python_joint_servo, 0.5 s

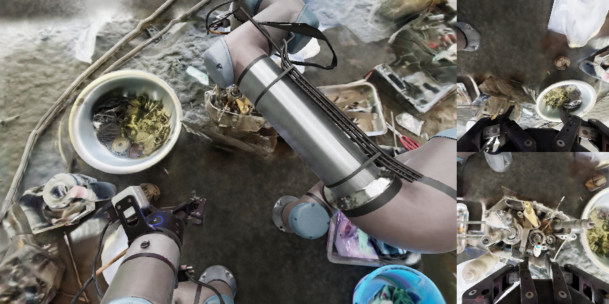R joints -57 -96 -87 -89 95 34, 520 -349 293, -3 7 -100, 60 80 4, 35. L joints 72 -127 112 -101 -81 -14, 335 37 409, 38 -27 -89, 60 80 1, 87. Camera 277 -51 899, 10 -16 -98, -67 -74 5
right.servo_j([-0.996, -1.679, -1.523, -1.547, 1.650, 0.595])
right.gripper.move(0.035)
left.servo_j([1.253, -2.209, 1.959, -1.771, -1.419, -0.252])
left.gripper.move(0.087)

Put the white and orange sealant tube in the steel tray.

right.servo_j([-0.991, -1.684, -1.557, -1.508, 1.657, 0.593])
